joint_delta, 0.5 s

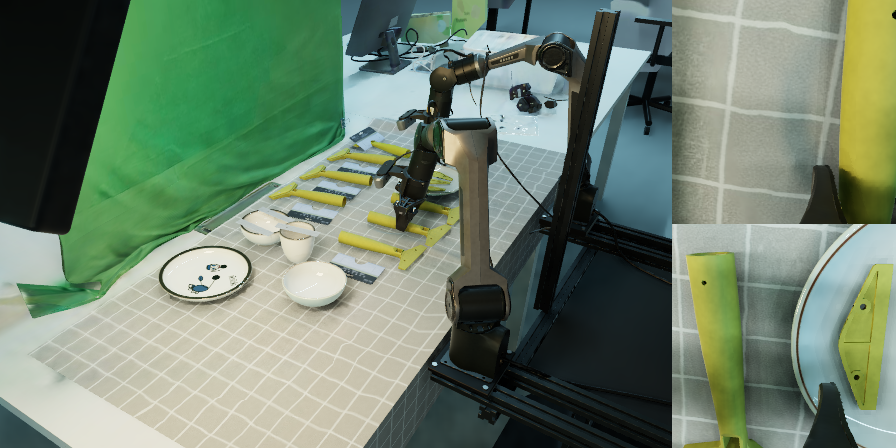R joints 12 102 -72 1 56 3, 336 -208 85, 4 8 -100, 13 -99 -8, 44. L joints -52 118 -85 15 55 -68, 298 -10 25, 20 2 -98, 15 -99 1, 44. Camera -250 1087 746, 48 -71 -52, -83 -56 0

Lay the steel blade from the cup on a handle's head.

R500500500500500500499 L594366531480552646501
